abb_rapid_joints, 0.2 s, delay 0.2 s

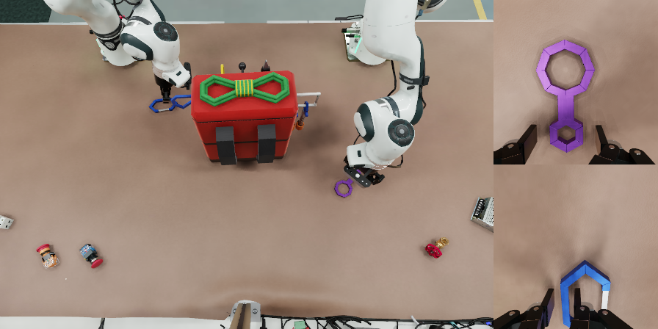R joints 49 4 -3 -163 -30 155 -24, 216 -323 19, 4 -25 -97, 99 17 0, 27. L joints -55 36 39 -124 -41 148 58, 535 410 12, 0 0 -100, -68 -73 0, 70. Camera 863 31 1039, -33 -2 -94, -1 100 -2
T_ROB_R: MoveAbsJ [49.5,3.9,-3.3,-163.4,-30.2,155.0,-24.3], vmax, fine, tool0;
T_ROB_R: g_MoveTo 26.7;
T_ROB_L: MoveAbsJ [-55.5,35.5,39.3,-124.3,-41.4,147.6,58.0], vmax, fine, tool0;
T_ROB_L: g_MoveTo 69.6;

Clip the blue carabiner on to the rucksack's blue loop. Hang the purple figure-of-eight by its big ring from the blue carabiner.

T_ROB_R: g_MoveTo 0.1;
T_ROB_L: MoveAbsJ [-55.7,35.3,39.4,-124.5,-41.3,147.6,58.0], vmax, fine, tool0;
T_ROB_L: g_MoveTo 27.3;
